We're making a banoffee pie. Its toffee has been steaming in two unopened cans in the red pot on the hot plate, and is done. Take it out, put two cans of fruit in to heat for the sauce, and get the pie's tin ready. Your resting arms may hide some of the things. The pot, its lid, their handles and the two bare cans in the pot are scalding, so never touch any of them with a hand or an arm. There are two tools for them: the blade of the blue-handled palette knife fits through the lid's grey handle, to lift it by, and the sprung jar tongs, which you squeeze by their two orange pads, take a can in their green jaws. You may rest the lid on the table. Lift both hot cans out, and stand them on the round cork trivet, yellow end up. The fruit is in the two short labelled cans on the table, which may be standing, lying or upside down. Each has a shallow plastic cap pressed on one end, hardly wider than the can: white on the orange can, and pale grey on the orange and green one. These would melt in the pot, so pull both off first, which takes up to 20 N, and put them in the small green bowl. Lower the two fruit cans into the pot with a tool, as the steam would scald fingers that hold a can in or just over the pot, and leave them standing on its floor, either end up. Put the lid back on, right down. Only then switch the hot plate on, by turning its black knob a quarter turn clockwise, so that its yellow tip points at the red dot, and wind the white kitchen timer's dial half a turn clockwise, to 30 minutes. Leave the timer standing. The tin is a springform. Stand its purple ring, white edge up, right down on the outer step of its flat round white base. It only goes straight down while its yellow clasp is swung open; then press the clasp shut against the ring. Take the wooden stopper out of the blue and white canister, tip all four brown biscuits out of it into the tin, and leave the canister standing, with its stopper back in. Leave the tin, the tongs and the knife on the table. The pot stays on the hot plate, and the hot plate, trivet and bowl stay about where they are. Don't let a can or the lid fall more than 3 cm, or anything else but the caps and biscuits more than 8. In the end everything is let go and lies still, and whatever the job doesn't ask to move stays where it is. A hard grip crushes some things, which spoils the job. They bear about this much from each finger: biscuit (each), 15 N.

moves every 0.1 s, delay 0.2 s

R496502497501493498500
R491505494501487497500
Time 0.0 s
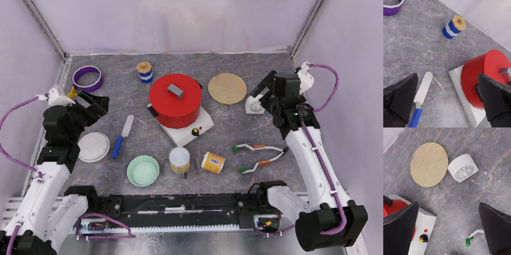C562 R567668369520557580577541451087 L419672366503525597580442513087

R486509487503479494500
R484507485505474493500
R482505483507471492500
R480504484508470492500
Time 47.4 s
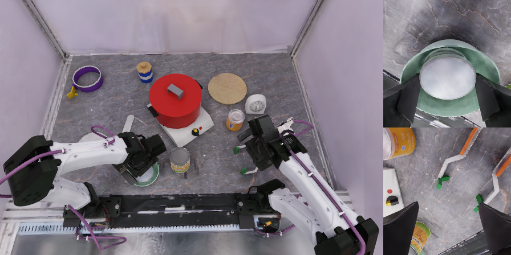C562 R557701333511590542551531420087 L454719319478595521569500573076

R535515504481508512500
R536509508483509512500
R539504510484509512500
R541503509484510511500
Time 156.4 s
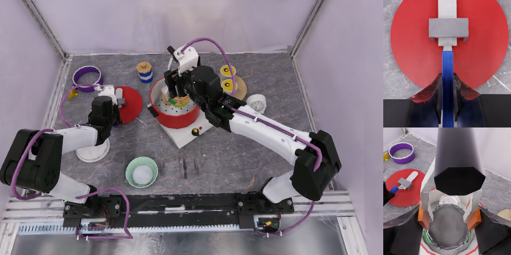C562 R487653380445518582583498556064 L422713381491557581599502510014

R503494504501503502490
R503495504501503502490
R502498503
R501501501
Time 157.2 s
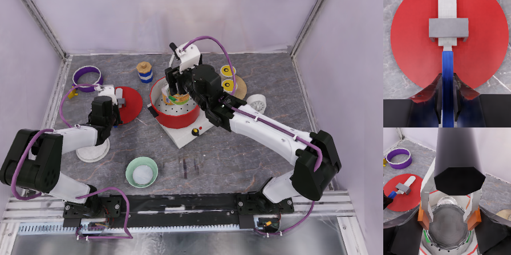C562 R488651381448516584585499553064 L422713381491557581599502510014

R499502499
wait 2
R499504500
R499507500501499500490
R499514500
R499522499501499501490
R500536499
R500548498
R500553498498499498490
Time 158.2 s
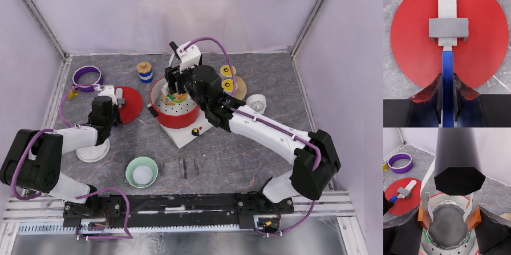C562 R488650382448512584585500553064 L422713381491557581599502510014

R500551497
R501546497
R500541497
R500529497
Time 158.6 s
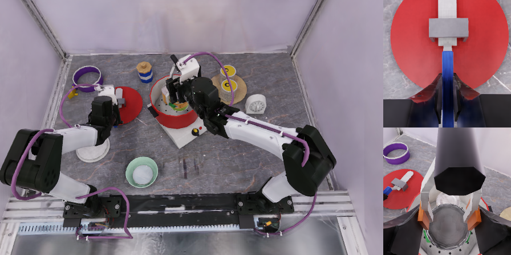C562 R488664382448515584585499553064 L422713381491557581599502510014

R500526496
R501524495
R502525495500499499490
R502526494
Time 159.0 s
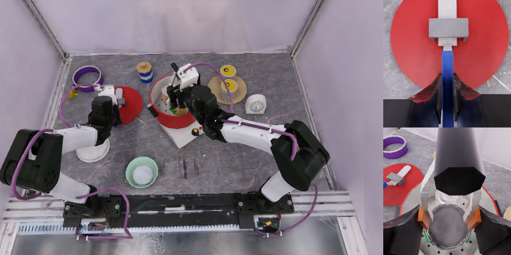C562 R488672382448513584585500553064 L422713381491557581599502510014

R502526494498499497490
R503524493498499497490
R503523493498499497490
R503523493498499497490
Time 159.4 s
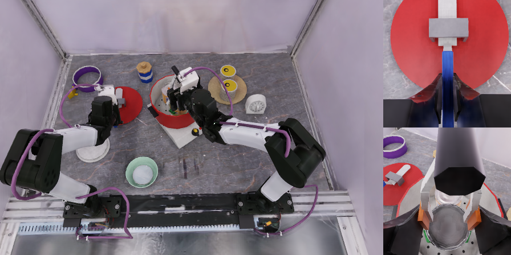C562 R488676383448513584585500552064 L422713381491557581599502510014

R503524493498499497490
R503525493497499497490
R504524492497499496490
R504521492497499496490
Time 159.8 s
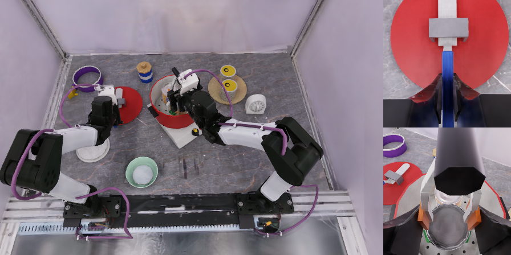C562 R488678383448513584585500552064 L422713381491557581599502510014

R504518492498499497490
R503517492498498497490
R503517492498498497490
R503517492497498497490
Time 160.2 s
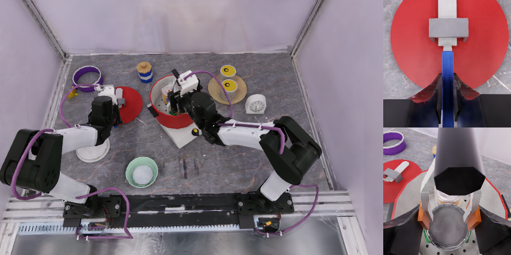C562 R488679383448513584585500552064 L422713381491557581599502510014

R503518492497498496490
R503517493497499496490
R501511495498499497490
R501508497498499498490
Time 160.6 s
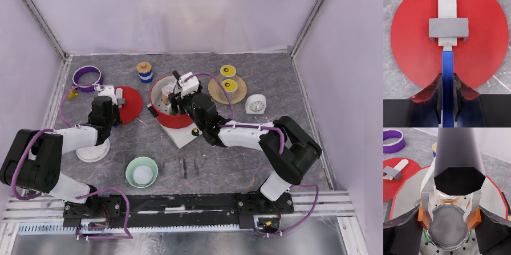C562 R488681382448514584585500552064 L422713381491557581599502510014

R501508498498499498490
R502508498498500498490
R500508497498499497490
R501508497498499497490
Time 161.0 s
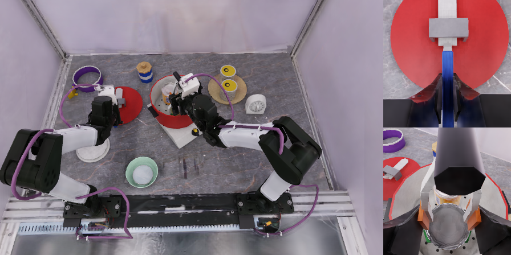C562 R489681382448514584585500552064 L422713381491557581599502510014

R502508498498500497490
R502507499498500498490
R501507498498500498490
R502507499498500498490
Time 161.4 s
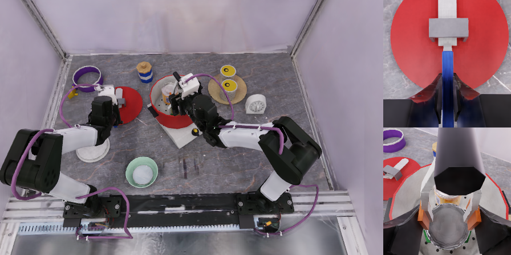C562 R489682381448514584585500553064 L422713381491557581599502510014

R501507498498500498490
R502507499498500498490
R501506499
R502506499
R501506499
R501506498
R501506498
R501506499
R501506499
R501506499
R501505499
R501504499
R501504499
R500504499
R500504499
R501504499
R501504499
R501504499
R500504499
R500503499
R500504499
R501503499499500499514
R501504499
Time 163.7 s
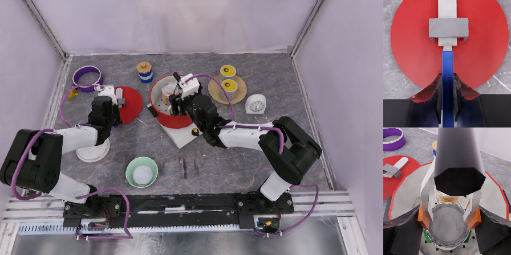C562 R489682381448514584585500553064 L422713381491557581599502510014

R501503500
R497488504503501503490
R496483506505501504489
R496483505505501504490
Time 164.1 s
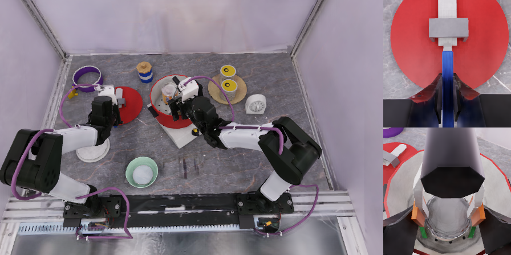C562 R490687380448521582584498554077 L422713381491557581599502510014

R497486505504501504495
R498486505503501504495
R498487505503501504495
R498487505503501503506
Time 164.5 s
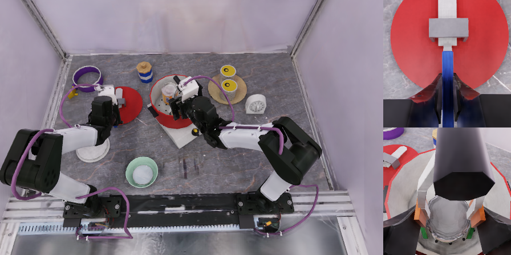C562 R490686380447520583584498554071 L422713381491557581599502510014

R497488504503501503500
R497489503503501503500
R499492503502501503500
R500494502
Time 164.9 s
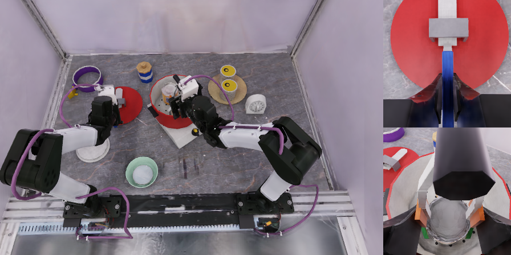C562 R489685381448519583584498554069 L422713381491557581599502510014

R500496502
R499497500
R499498500
hold
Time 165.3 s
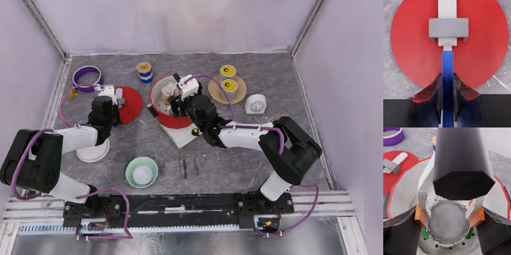C562 R489684381448517584585499553069 L422713381491557581599502510014

hold
hold
hold
R500498499499500499500
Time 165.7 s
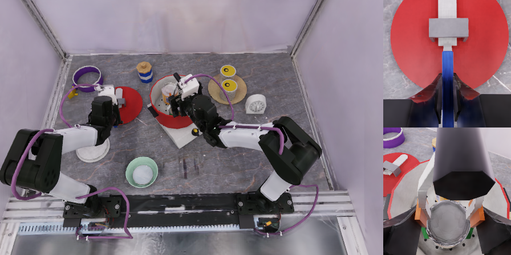C562 R489683381448516584585499553069 L422713381491557581599502510014

R501495499
R501487499
R502482498498500498500
R503477497498500497500
R503472497
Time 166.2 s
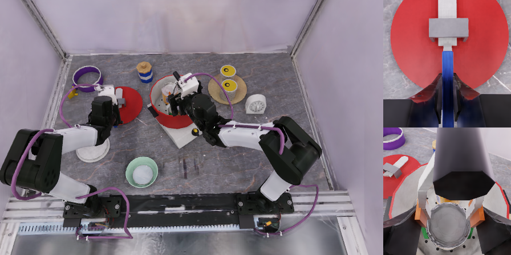C562 R488682382448516584585499553069 L422713381491557581599502510014

R504470496498500498500
R504471495497499497500
R504465495497499497500
R504458494497499497500
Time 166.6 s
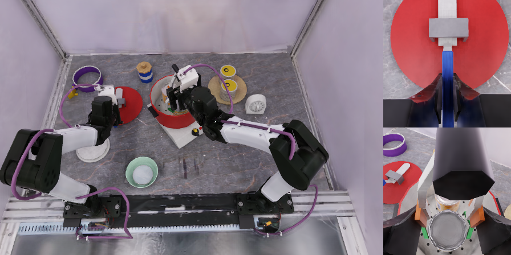C562 R488673382448516584585499553069 L422713381491557581599502510014

R503457494499499498500
R503460494499499499500
R504479494
R504495494497499497500
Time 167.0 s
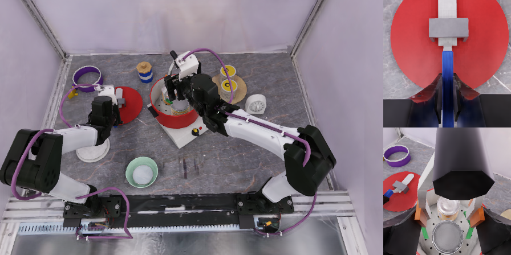C562 R487658383448513584585500553069 L422713381491557581599502510014

R504506494496499496500
R504507494497499496500
R503504495498499497500
R503502495
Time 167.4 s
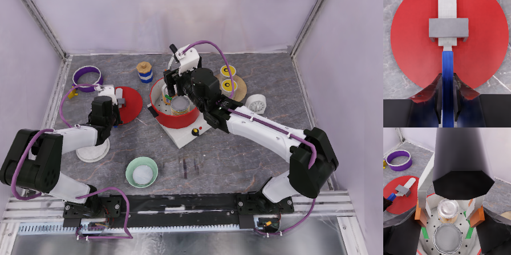C562 R487654382448514584585500553069 L422713381491557581599502510014

R503501495
R502499496
R501499497
hold
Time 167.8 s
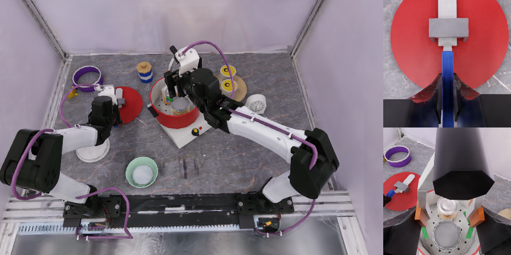C562 R488654382448516584585499553069 L422713381491557581599502510014

R499503500
R499504500
R500503500
R500503500
R500503500
R500503500
R500503500
R500503500
R507508497494504502500
R515513493489508503500
R526517488483512506500
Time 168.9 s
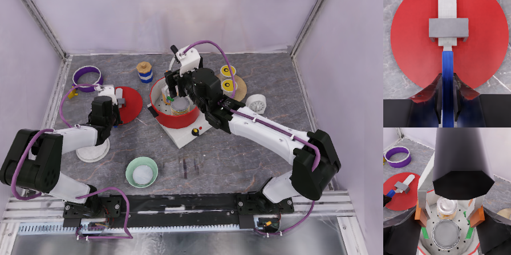C562 R489654381448516584585499553069 L422713381491557581599502510014

R535517483480516508500
R541517481478519510500
R544519482477521510500
R545524484476522510500
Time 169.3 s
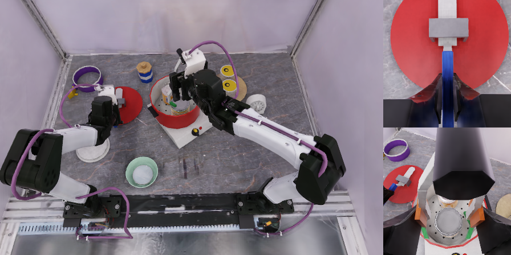C562 R494656377454526585589510545069 L422713381491557581599502510014

R545528484475522509500
R544530483475522508500
R544529482476522508500
R544527481476522509500
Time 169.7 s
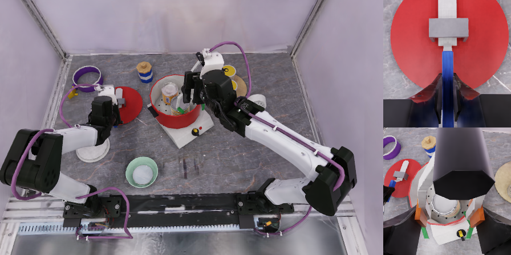C562 R504659373464538585593524529069 L422713381491557581599502510014

R543525481477522509500
R543526481477522509500
R539526479477521509500
R537527478476520510500
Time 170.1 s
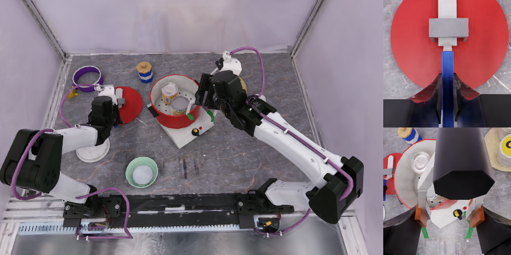C562 R516665369476553582594535505069 L422713381491557581599502510014

R536527477476519510500
R535527477476519511500
R534527476476518511500
R532529474476518511500
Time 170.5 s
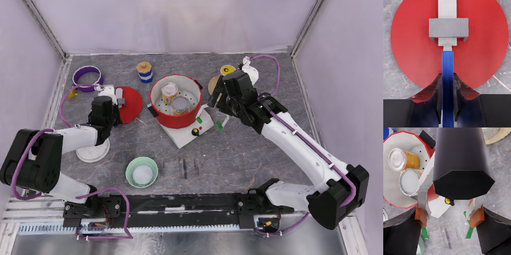C562 R528671364486567573589541480069 L422713381491557581599502510014

R531531473476517510500
R530533471475517510500
R530534471475517510500
R529533470475517510500
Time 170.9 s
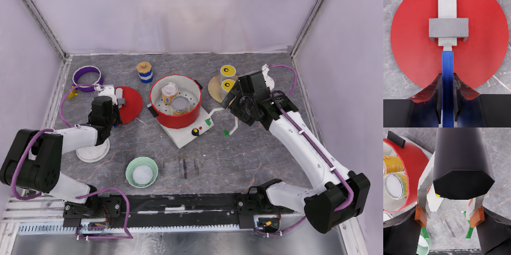C562 R538677360491578562580543457069 L422713381491557581599502510014

R527534469475517510500
R525534468474517510500
R524534468474516511500
R524536467473517511500
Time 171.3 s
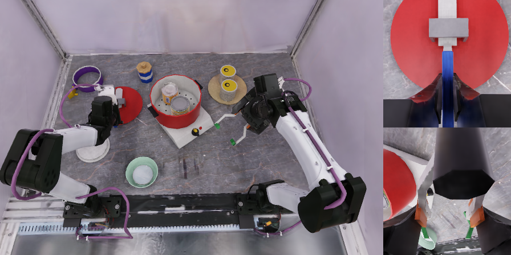C562 R548684355493588548567539437069 L422713381491557581599502510014

R523537466473516511500
R520537464472516511500
R518536463473516512500
R517535463473516512500
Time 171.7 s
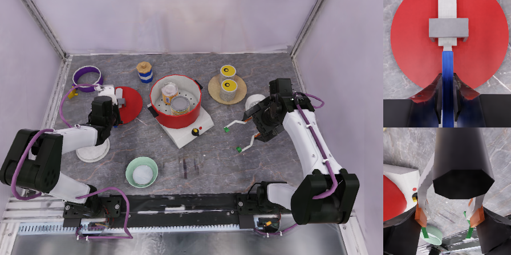C562 R557692350493595532551531420069 L422713381491557581599502510014

R517535462473516512500
R514536462474515511500
R512538462476514511500
R506536467480510509500
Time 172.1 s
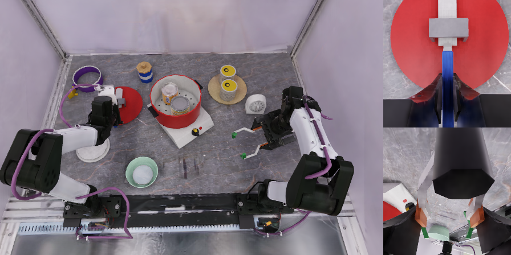C562 R565702344488598515533518407069 L422713381491557581599502510014

R502532475485507508500
R497526484490503506500
R496522488493501505500
R495520489494501504500
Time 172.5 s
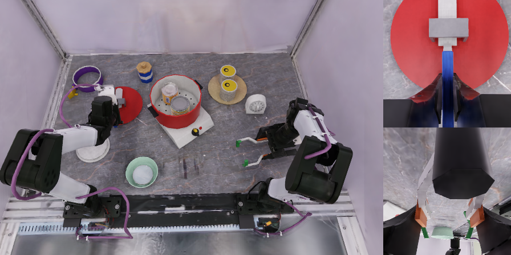C562 R569712337484599501522505403069 L422713381491557581599502510014

R495520488494501504500
R495520487493501504500
R495519487493501504500
R495517487492501504500
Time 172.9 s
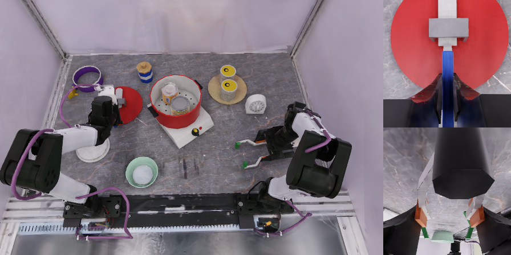C562 R569717337483599502522506403069 L422713381491557581599502510014

R494516486493501504500
R494513485492501504500
R493512483492501504500
R494508484492501504500
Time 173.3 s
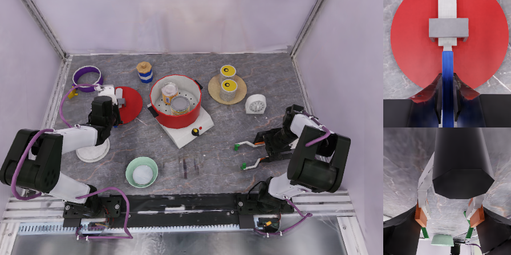C562 R569721338483599502522506403069 L422713381491557581599502510014

R494507484491501504500
R494506484491501504500
R494506484491501504500
R494506484492501504500
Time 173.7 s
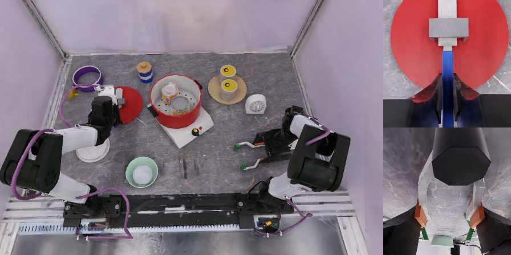C562 R569722337483598502522506403069 L422713381491557581599502510014

R494505484492501504500
R494505484492501503500
R495503486493501502500
R496502488494501502500
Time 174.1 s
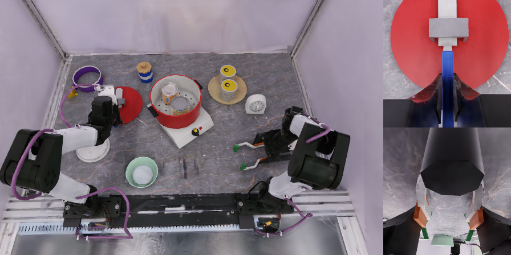C562 R569723337481598501522505402069 L422713381491557581599502510014

R497501490495500501500
R498500492496500501500
R499499494
R500499497
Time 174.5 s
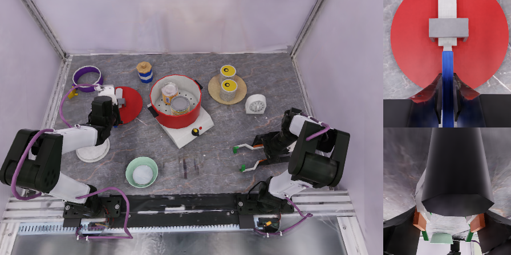C562 R568724335479598497521502402069 L422713381491557581599502510014

R501499501
R502499504
R503499505
R503499505
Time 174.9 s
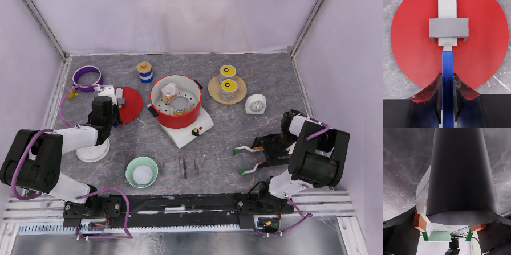C562 R567724333478597494521498402069 L422713381491557581599502510014

R503499505
R503499505
R503499505
R503499505
R502499505502500499519
R502499505502500499519
R502499505502500499514
R501499505
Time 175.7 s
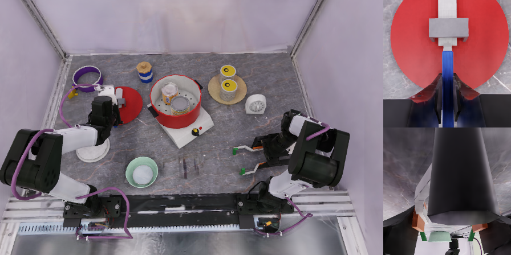C562 R567724333479598494522498402086 L422713381491557581599502510014

R501499504
R500499503
hold
hold
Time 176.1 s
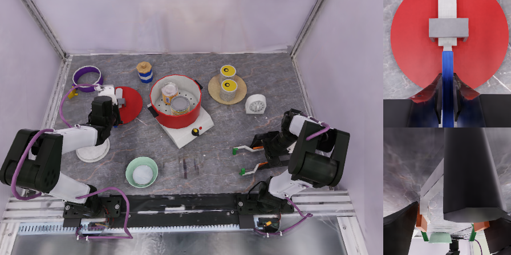C562 R568724334479598495522499402087 L422713381491557581599502510014

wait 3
R500495499 L499494500503500500490
R500491498499500501500 L499488500507500501490
R501484497 L499481497509500501490
R501480495497500502500 L499474494511500502490
R502475492497500502500 L498465494508500502490
R502470491496499502500 L499459496504501503490
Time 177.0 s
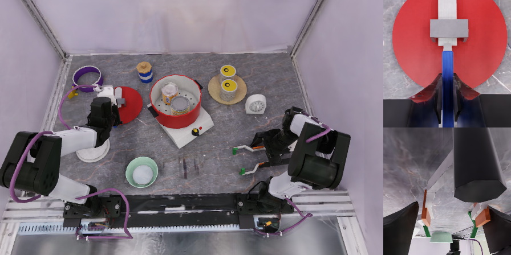C562 R569721335480598497521501402087 L421711380491554584599501511014

R503469492497499502500 L502451501502502502490
R503469493497499502500 L505444507502503502490
R501481493497499502500 L509439512504505502490
R499490491496499502500 L512439512503508501490
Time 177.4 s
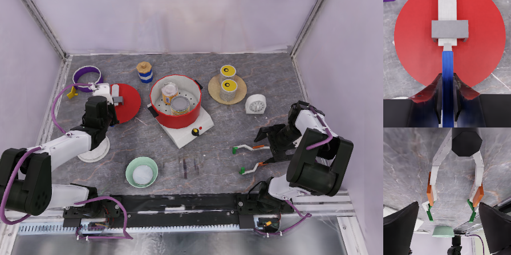C562 R570713337481598498520502402087 L421702378491553584599501510014

R497498490496498502500 L515442512502510501490
R497500491497498502500 L519442512501512501490
R498500493498498501500 L523441511502515501490
R498500493498498501500 L527442509502517501490
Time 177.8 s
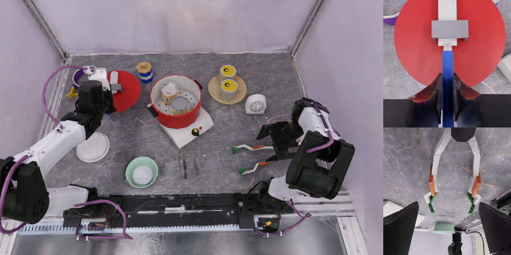C562 R571709336480598498520502402087 L423687382494552586600502506014

R498500494498499501500 L536448505502520500490
R498500494 L542453502502523500490
R499500495 L551467497502527500490
R499501496 L556477493503529500490
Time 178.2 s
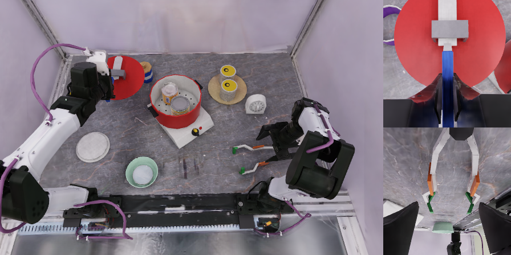C562 R571709336480598497521501402087 L429670385505550587600502494014

R500501498 L559489490503530500490
R500501498 L560495489504530500490
R500501498 L560497493504530499490
R499501499 L560498497505530498490
